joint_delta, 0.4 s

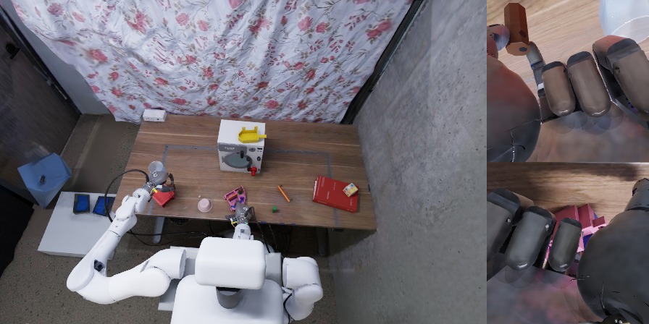R joints -78 -5 -48 -119 -83 -55 21, 366 45 14, 10 30 -95, -86 50 7, 73, tips -74 -120 233, -73 -208 232, -25 -141 141, -5 -144 132, 11 -151 128. L joints 102 66 -26 -115 19 2 -10, 454 376 122, 7 -20 -98, 95 32 1, 18, tips -67 150 214, -69 181 219, -35 149 125, -21 153 116, -2 162 108. Camera -126 -21 1383, 52 2 -86, 7 -100 2

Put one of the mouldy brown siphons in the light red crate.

R501500500503499497510503t500500500i500500500 L513441481506503611508482t500500500i500500500
